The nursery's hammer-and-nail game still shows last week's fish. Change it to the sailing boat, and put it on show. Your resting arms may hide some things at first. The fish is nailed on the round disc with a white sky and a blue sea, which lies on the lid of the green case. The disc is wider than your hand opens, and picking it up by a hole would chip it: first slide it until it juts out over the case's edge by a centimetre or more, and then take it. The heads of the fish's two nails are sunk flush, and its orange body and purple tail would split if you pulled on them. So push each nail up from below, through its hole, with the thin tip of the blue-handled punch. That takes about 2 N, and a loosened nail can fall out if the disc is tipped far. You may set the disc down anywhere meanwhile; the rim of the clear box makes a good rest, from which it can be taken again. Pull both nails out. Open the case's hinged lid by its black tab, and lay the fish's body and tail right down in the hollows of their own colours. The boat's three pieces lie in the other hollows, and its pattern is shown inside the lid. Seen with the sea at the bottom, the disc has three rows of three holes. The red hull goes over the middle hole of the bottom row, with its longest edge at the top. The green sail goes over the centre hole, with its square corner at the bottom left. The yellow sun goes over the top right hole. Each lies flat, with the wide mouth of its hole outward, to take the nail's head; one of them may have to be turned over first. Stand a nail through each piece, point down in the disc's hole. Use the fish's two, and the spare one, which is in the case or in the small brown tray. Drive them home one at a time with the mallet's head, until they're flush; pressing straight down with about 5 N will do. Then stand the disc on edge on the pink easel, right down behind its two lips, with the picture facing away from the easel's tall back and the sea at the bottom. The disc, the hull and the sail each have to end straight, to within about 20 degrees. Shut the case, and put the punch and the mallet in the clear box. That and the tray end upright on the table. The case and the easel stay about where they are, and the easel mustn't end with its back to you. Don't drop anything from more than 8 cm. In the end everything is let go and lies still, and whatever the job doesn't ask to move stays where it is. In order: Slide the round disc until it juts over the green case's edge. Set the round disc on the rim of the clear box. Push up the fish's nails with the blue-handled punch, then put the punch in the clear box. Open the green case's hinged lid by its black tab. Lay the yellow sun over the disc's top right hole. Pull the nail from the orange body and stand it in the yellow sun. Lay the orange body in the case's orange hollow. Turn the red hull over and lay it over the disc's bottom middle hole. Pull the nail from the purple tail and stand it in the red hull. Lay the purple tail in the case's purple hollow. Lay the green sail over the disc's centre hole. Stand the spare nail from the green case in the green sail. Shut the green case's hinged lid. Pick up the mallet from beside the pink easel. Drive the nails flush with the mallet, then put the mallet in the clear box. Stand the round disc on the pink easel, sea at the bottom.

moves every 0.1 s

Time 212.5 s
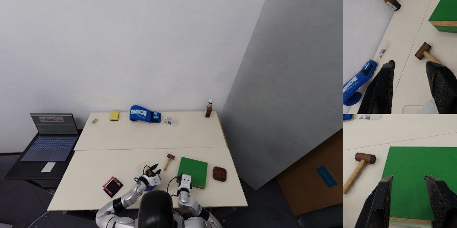C547 R523728340514535593599504483036e552722273 L483717346559524577538577448034e420711283

R483508527493503502500 L486486491513507503500
R480506533493504503500 L482487489514507504500
R478508532491504503500 L479488488514507503500
R478509531490504503500 L476491486514508503500
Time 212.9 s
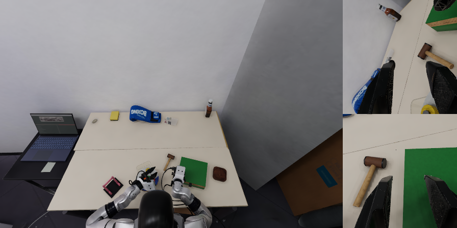C547 R515730351515543589598508479036e542724286 L478716341566518573528584454034e413705276

R478508531490504503500 L473493486515508504500
R478511531489505503500e463494528 L471494483516509504500
R478513531488505504500e461491526 L469496481516510504500
R482513527489505503500 L471497483515509504500
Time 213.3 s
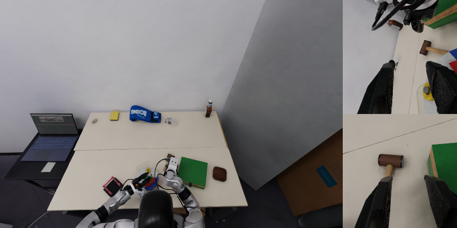C547 R506734361516556581596511473036e529722296 L469717333573511567518592465034e409696268

R486513525489506502500 L469497482515509504500
R485516522488506503500 L466499481516509504500
R487513519490506503500 L469501483514508504500
R492514513492505501500 L470506484513509504500
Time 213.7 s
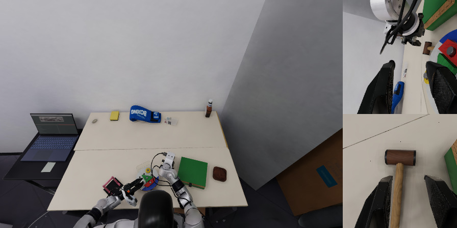C547 R500741367519568571593510466036e521717302 L460718326581503559511597479034e408692265

R494513510494504501500 L468512484512509505500
R495509508496503500500 L468516485510508506500
R498503508 L470521488511507506500
R499498507 L472523491511507506500
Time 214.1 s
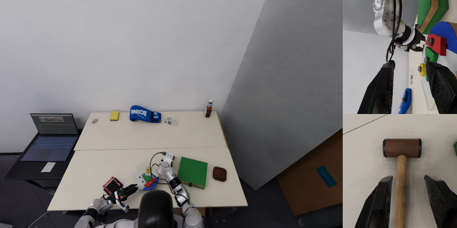C547 R499747368520574564592508462036e517714304 L452723320588499548505600492034e409696266

R499494507503501500500 L477521495508504506500
R499491507504500499500 L483522498504502506500
R499490507504500499500 L489520501503500504500
R499489507504500499500 L492519504502500503500
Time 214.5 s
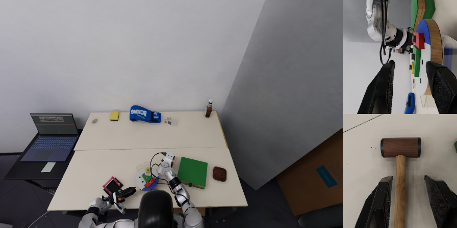C547 R500748368521574564592508461036e517714304 L450730319591500542501600498034e410701269

R499489506504500499500 L491514503
R498489506504499499500 L492511504
R498491505503499499500 L494509504500497501500
R499494503 L495507506501497500500
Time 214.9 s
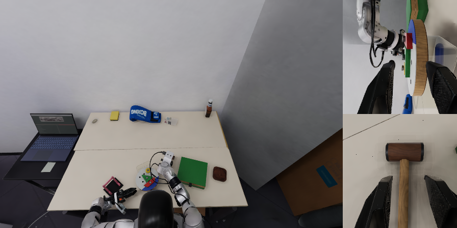C547 R499745369521572566592509462036e517714304 L450734319591501541500600499034e412704271

R500497502 L495507506501497501500
L494507505500496501500
L494506505500496501500
L494505505500496501500
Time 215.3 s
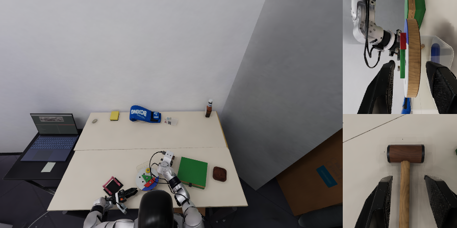C547 R499745370521572567592509462036e517713304 L451737320591501541500600499034e413706272

L493503505501497501500
L492501504501497501500
L492500503500497501500
L493500503500496501500
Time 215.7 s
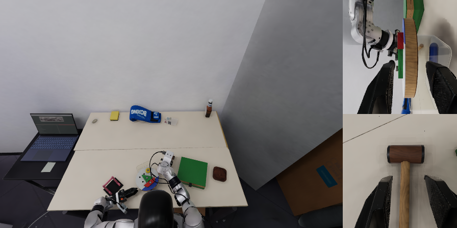C547 R499745370521572567592509462036e517713304 L451737320591501541499600499034e413706272

L493499503500496500500
L493499503500496500500
L493498504501497500500
L495498503
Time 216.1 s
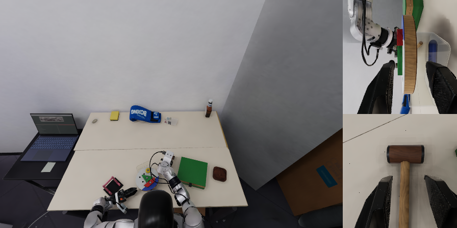C547 R499745370521572567592509462036e517713304 L449738320590502543499600499034e413706272

L497499501
hold
hold
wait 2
R498502501500501500495
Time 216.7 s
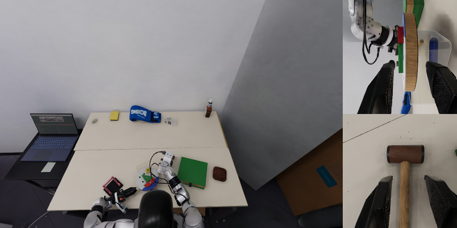C547 R499745370521571567592509462035e517713304 L449737321590502543499600500034e413706272

R496504501500501501495
R496510502499502500492
R495513502499502501495
R497513502
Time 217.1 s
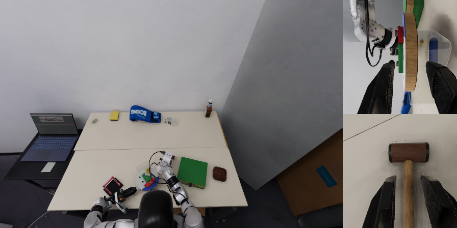C547 R498748371522572566591509460028e515712305 L449737321590502543499600499034e413706272

R500511502500502500500
R500509501
R500509501500501500500
R500508501
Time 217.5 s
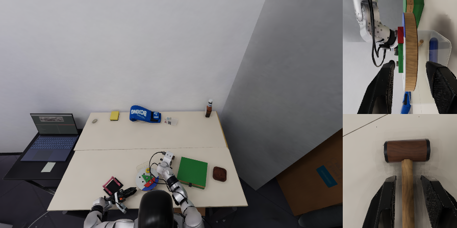C547 R498751372523572565590509458028e514711305 L449737321590502543499600499034e413706272

R500507501
R500506501500501500500
R499504500500501500473
R499502499500500500473
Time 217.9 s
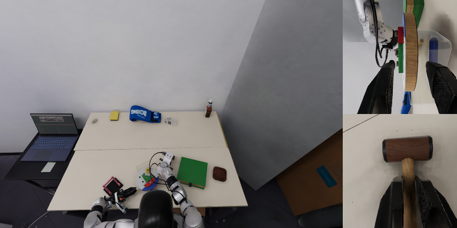C547 R499753372524572565590509457014e513711305 L449737321590502543499600500034e413706272

R499501499500500500486
R498500499500499500488
R499501499499500500488
R498501499499500500488
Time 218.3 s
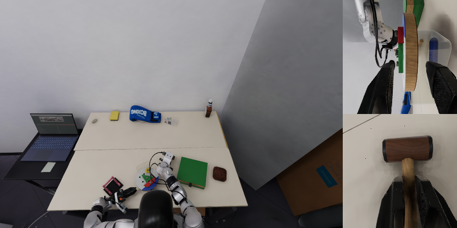C547 R499753372524572565590509457013e513711305 L449737321590502543499600500034e413706272

hold
hold
hold
hold
R501495501
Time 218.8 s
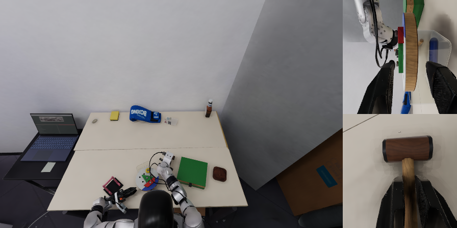C547 R499753372524572565590509457013e513711305 L449737321590502543499600500034e413706272

R502489502501500501490
R500481500501499500490
R501477499
R499476498501496497490
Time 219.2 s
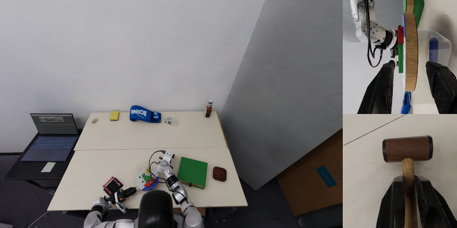C547 R498746372524571566590509458013e515711306 L449737321590502543499600500034e413706272

R499475498503494496490
R498478498506490493490
R497482498509487492490
R496484498511484490490
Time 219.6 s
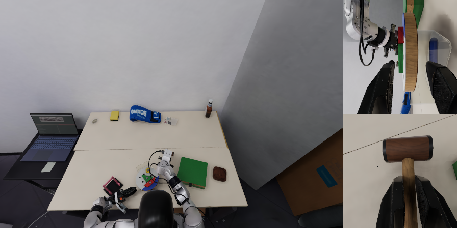C547 R498739372521564574595504469013e518713305 L449737321590502543499600500034e413706272

R496484499512483489490
R495484499512482488490
R495485498512483489490
R496486497512483489490
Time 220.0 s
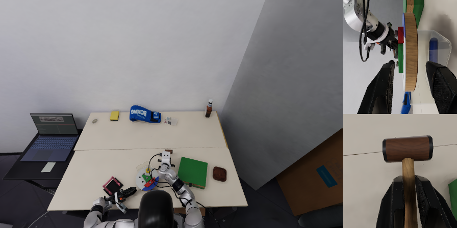C547 R497734371512551585599494489013e524715303 L449737321590502543499600500034e413706272

R496486496512484489490
R496486496511484488490
R495486496511484489490
R496486496511484489490
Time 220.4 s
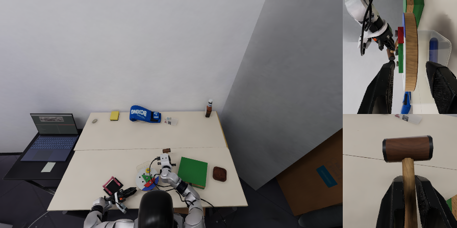C547 R496729370500537593598481508013e531716303 L449737321590502543499600500034e413706272

R495486495512484489490
R494486495512484488490
R494487495512484488490
R494488495512485489490
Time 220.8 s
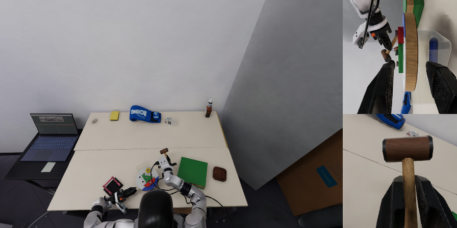C547 R493726368485526595590464524013e538714302 L449737321590502543499600500034e413706272

R494487495513485489490
R492487495513485490490
R493488495513485489490
R493490496513486489490
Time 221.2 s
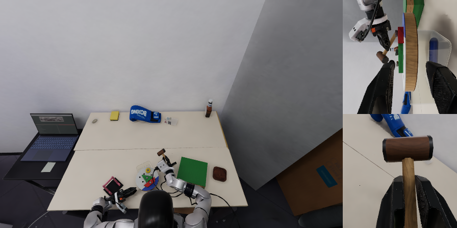C547 R491724366470516594578448534013e543711302 L449737321590502543499600500034e413706272

R495491496513486489490
R494491496513486489490
R494491496513487488490
R492491495513486489490
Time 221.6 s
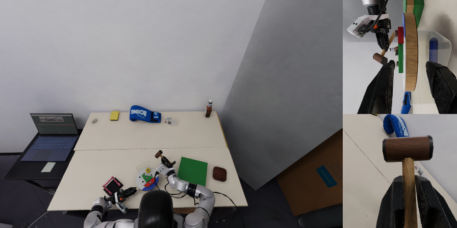C547 R488722364455510589563433539013e547708302 L449737321590502543499600500034e413706272

R492492495513486489490
R493492495513486488490
R493492495513486488490
R493492494513487488490e506494499
